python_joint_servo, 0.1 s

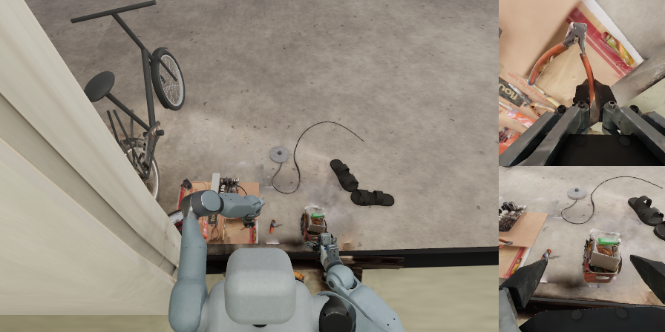R joints -115 32 43 138 60 -19 29, 383 -282 283, 82 9 -57, 12 -99 1, 101. L joints -33 -88 116 -73 -131 43 -13, 497 61 94, 5 11 -99, -73 -68 -11, 7. Camera -102 11 1548, 57 2 -82, 0 -100 -2
right.servo_j([-2.008, 0.555, 0.755, 2.415, 1.046, -0.323, 0.498])
right.gripper.move(0.101)
left.servo_j([-0.578, -1.542, 2.025, -1.269, -2.279, 0.754, -0.226])
left.gripper.move(0.007)

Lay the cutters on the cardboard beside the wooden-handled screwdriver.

left.servo_j([-0.569, -1.536, 2.014, -1.276, -2.485, 0.710, -0.400])
left.gripper.move(0.000)
